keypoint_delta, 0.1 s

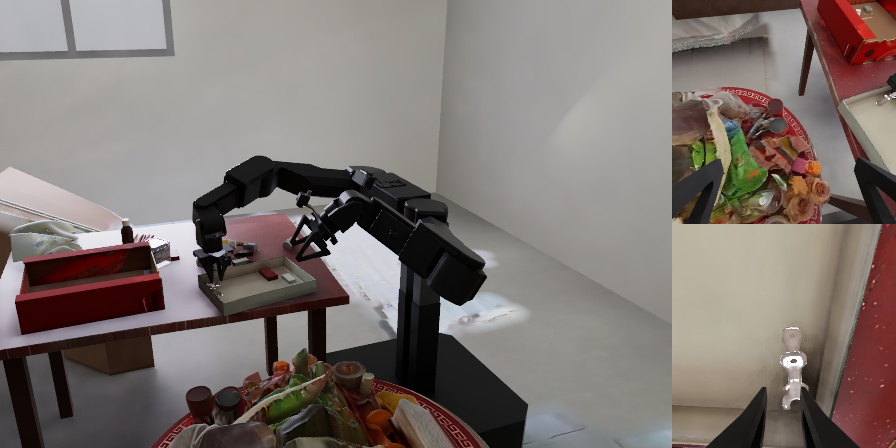R -353 746 1578, 3 100 0, -83 2 -55, 25. L -92 547 1321, -78 61 -16, -20 0 98, 99. Base. Camera 803, 0 34 94, 100 0 0

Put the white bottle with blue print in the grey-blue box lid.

R490480525503501506490500492 L500500500500500500500500500
